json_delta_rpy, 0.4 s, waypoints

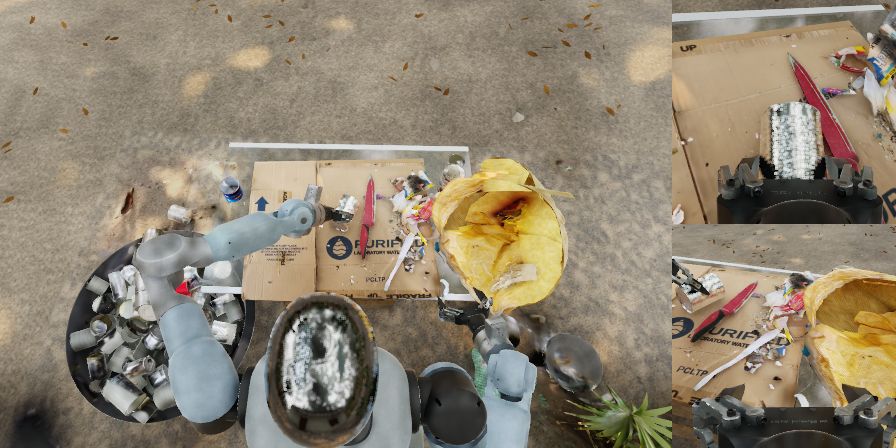R 298 -335 588, 79 19 -59, 25 -97 2, 104. L 593 -15 499, 44 -43 -78, -43 -87 24, 72. Camera -26 -28 1692, 43 3 -90, 2 -100 -2

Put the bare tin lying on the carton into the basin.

{"left": {"position": {"x": -3.0, "y": 1.4, "z": 29.0}, "rotation": {"roll": 0.2, "pitch": 0.1, "yaw": 0.3}, "grip": 0.30}}
